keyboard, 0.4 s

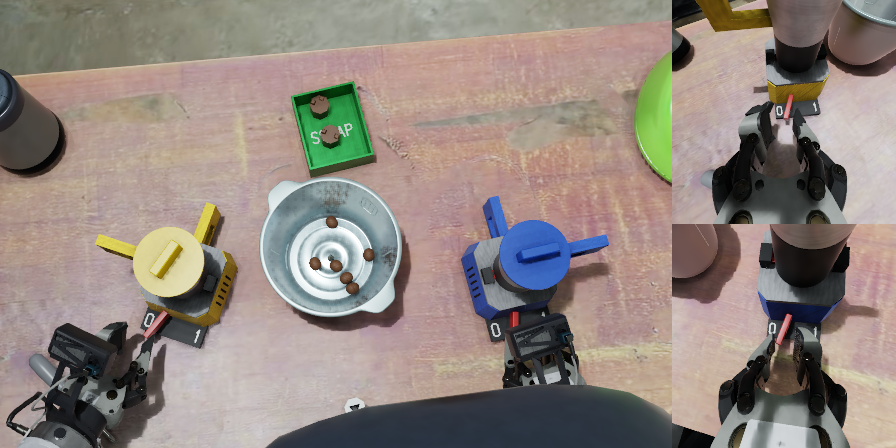R 237 1043 79, -25 64 72, 95 2 31, 25. L -252 1019 77, 35 49 80, 92 0 -40, 24. Camera 1082, 0 98 22, 100 0 0

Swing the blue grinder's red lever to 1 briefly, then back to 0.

R> d20 w7 q10 x1 L> a22 r37 s17 j1 z26
